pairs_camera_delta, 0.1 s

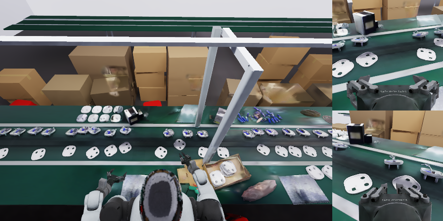R 129 383 1276, -37 -32 87, 90 -33 26, 21. L -353 465 1115, 22 -22 95, 96 20 -18, 102. Camera 1314, 1 -66 -75

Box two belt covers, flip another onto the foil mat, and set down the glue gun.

R: position x=-24 y=-3 z=+25 rotation rx=-3.4 ry=-2.8 rz=-6.2 grip=-3
